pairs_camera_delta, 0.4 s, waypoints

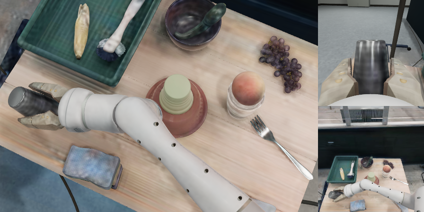R -297 -4 1055, -94 -11 32, 21 -93 31, 72. Camera 1101, 0 -32 -95

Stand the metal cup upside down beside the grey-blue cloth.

position x=+139 y=+48 z=-79 rotation rx=+1.7 ry=-1.3 rz=+8.6 grip=-40
